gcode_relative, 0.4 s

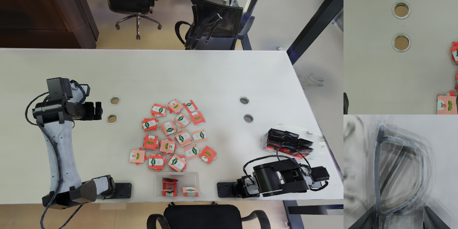R 29 -584 14, -1 -41 -91, -100 2 0, 43. L 273 356 304, 48 1 -88, 2 -100 0, 98. Camera -88 38 969, 46 -3 -89, -1 -100 2

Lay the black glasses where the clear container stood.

T1 G91 G1 X0.0 Y0.0 Z0.0 A0.0 B0.0 C0.0 S35.4
